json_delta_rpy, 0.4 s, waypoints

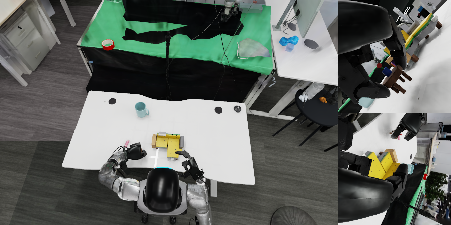R 177 -54 193, -2 100 -5, 96 3 27, 102, tips -16 24 129, -18 143 127, -48 45 63. L 291 177 48, 66 -5 -75, 8 100 1, 41, tips 5 -65 132, 4 -111 132, -40 -46 63. Camera -133 -16 1255, 51 1 -86, 5 -100 2

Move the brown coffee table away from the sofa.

{"right": {"position": {"x": 0.0, "y": 0.0, "z": 0.1}}, "left": {"position": {"x": -35.7, "y": 9.0, "z": 2.9}, "rotation": {"roll": -1.1, "pitch": 0.0, "yaw": -0.3}, "grip": 0.00, "thumb": {"thumb_x": 0.0, "thumb_y": 0.1, "thumb_z": 0.0}, "index": {"index_x": 0.0, "index_y": -0.2, "index_z": 0.0}}}
